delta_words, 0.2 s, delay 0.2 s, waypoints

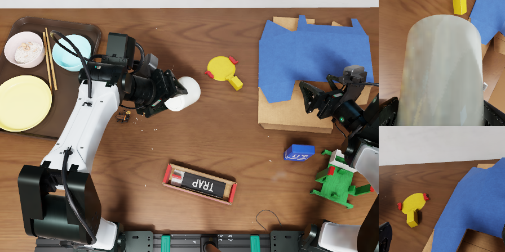R 322 738 375, -43 28 86, 89 30 35, 90. L -39 722 327, 67 73 15, 68 -68 26, 64. Camera 908, -1 94 33, 100 1 0

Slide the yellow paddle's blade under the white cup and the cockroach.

R left 79 down 73 away 21 tipnear 5 ccw 6 tipright 14 open 1 L left 79 down 15 away 6 tipnear 25 ccw 27 tipleft 1 close 16
